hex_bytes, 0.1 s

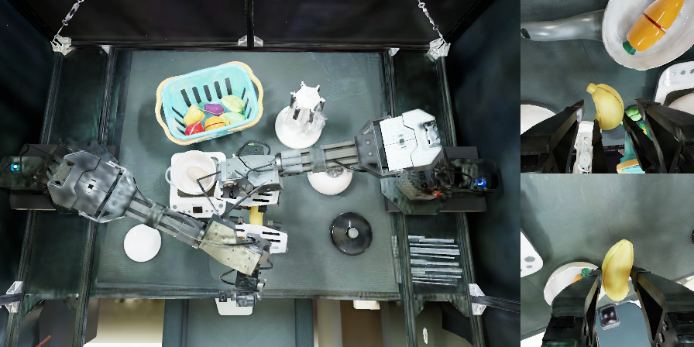R 0 809 107, 25 96 -15, 95 -27 -15, 30. L -4 815 70, 2 94 35, -99 -2 10, 58. Camera 908, 1 97 23, 100 -1 0

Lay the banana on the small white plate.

800800800800800800FFF800800800800800800196
